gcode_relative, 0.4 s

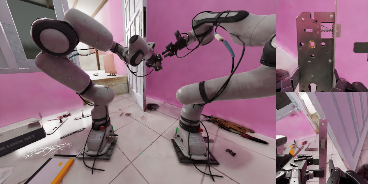R 321 -178 618, 30 82 -49, 74 -53 -42, 50. L 322 -124 535, 73 -53 -44, -31 -82 48, 68. Camera -532 -1 537, 96 7 -28, 6 -100 -2

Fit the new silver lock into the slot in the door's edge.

T1 G91 G1 X-0.4 Y-0.1 Z-0.2 A0.0 B0.2 C0.0 S49.9
T2 G91 G1 X0.1 Y-0.5 Z-0.6 A0.1 B0.0 C0.2 S28.0
